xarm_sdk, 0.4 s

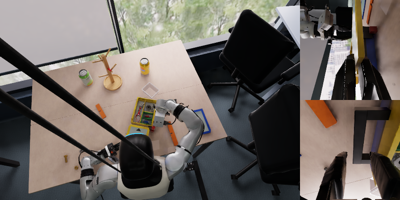R 311 -129 82, 13 -5 -99, 31 95 -1, 30. L 170 83 80, 37 -93 -4, -5 2 -100, 4. Camera -87 -39 1041, 46 -3 -89, -11 -99 -2
right.set_servo_cartesian([310.9, -128.6, 82.4, -179.5, 7.8, 161.8])
right.set_gripper_position(312)
left.set_servo_cartesian([169.5, 83.4, 80.4, -92.2, -2.4, -158.3])
left.set_gripper_position(41)

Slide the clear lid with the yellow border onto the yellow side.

right.set_servo_cartesian([312.4, -127.5, 47.3, -179.8, 7.5, 161.6])
right.set_gripper_position(305)
left.set_servo_cartesian([169.5, 83.3, 80.5, -92.1, -2.5, -158.3])
left.set_gripper_position(0)
